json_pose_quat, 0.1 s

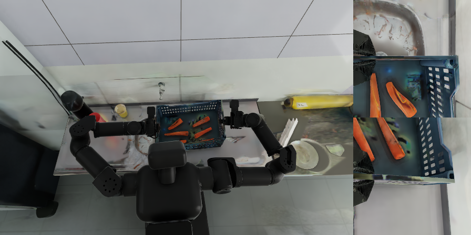R 416 -390 188, 41 9 -91, -6 -99 -13, 11. L 406 76 186, 39 -6 -92, -8 -100 3, 7. Camera -123 -39 1359, 46 -2 -89, -8 -100 -1
{"right": {"position": [0.416, -0.390, 0.188], "rotation": [0.056, -0.975, 0.040, -0.210], "gripper": 0.011}, "left": {"position": [0.406, 0.076, 0.186], "rotation": [0.024, 0.979, -0.034, 0.200], "gripper": 0.007}}

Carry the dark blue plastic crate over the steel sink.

{"right": {"position": [0.415, -0.365, 0.190], "rotation": [0.057, -0.975, 0.034, -0.212], "gripper": 0.000}, "left": {"position": [0.410, 0.103, 0.190], "rotation": [0.022, 0.978, -0.035, 0.205], "gripper": 0.000}}
